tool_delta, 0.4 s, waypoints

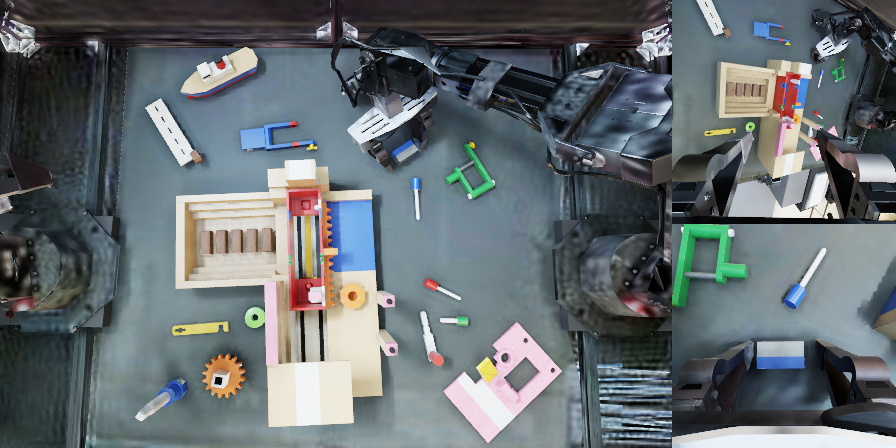R 120 684 211, 28 86 -42, -83 1 -55, 60. L -254 305 61, 49 86 11, 84 -50 18, 61. Camera 699, 0 99 12, 100 0 0

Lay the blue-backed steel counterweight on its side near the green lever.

R500500500500500500442 L500500500500500500500
